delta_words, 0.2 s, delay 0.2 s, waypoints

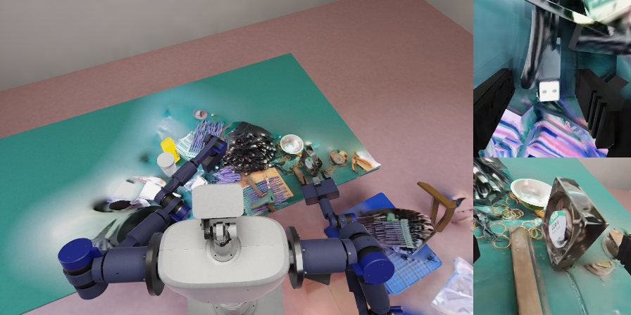R 348 1202 616, -6 37 93, 95 -25 16, 82. L -143 1332 751, 2 100 5, 61 -5 79, 36. Camera 1349, -2 85 52, 100 2 0

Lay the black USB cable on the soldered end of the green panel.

R left 2 up 1 tipaway 0 L up 4 tipaway 0 close 36
